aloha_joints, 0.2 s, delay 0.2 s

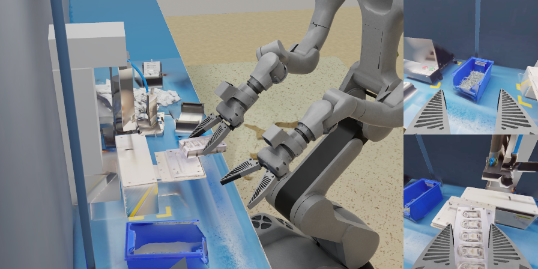R joints -58 8 -21 -94 40 -61 -56, 464 -33 181, 78 -5 -63, -7 -100 0, 82. L joints 68 1 0 -103 0 55 0, 511 243 186, 89 2 -45, 1 -100 -1, 119. Base. Camera 1258 1272 1143, -45 -73 -52, -85 52 0
[1.194, 0.020, -0.008, -1.789, -0.003, 0.968, -0.001, 0.99, -1.016, 0.141, -0.372, -1.640, 0.703, -1.065, -0.983, 0.68, 0.000, 0.000, 0.000]

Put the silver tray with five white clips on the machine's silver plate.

[1.194, 0.020, -0.008, -1.789, -0.003, 0.968, -0.001, 0.99, -0.744, 0.293, -0.265, -1.157, 0.624, -0.919, -0.954, 0.51, 0.000, 0.000, 0.000]
